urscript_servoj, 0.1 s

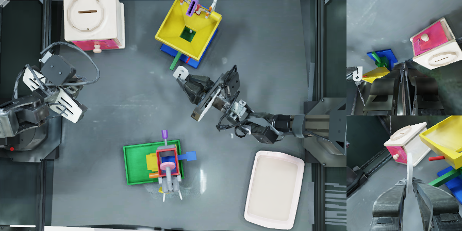R joints -4 20 45 35 -65 13, 141 -4 124, 57 82 -8, 71 -54 -45, 4. L joints 4 -38 49 35 59 -59, 122 245 202, 51 -35 -79, 63 78 6, 0. Camera 6 -4 876, 5 3 -100, 1 -100 -3
servoj([-0.0761, 0.3457, 0.7935, 0.6046, -1.1414, 0.2246]) # right
rq_move(236) # right
servoj([0.0678, -0.6690, 0.8466, 0.6150, 1.0346, -1.0352]) # left
rq_move(255) # left

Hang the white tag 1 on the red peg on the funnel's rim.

servoj([-0.0986, 0.3522, 0.7979, 0.5974, -1.1505, 0.2435]) # right
rq_move(255) # right
rq_move(253) # left
